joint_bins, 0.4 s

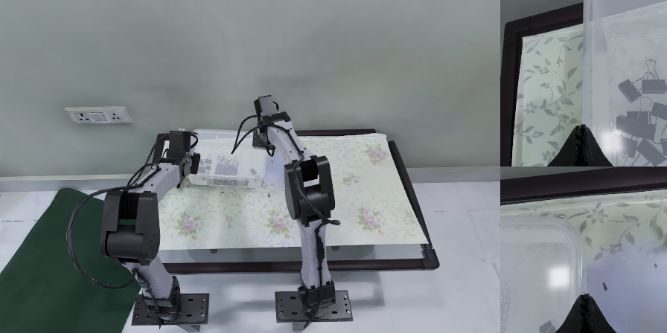R joints 14 122 104 -45 6 18, 508 -94 102, 45 0 -89, -10 -99 -5, 2. L joints -5 99 62 -11 -12 10, 453 188 102, 67 13 -73, -9 -96 -25, 2. Camera -153 -37 938, 56 0 -83, -2 -100 -2

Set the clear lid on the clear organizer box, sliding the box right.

109 123 119 132 119 110 0 104 134 136 123 111 110 0
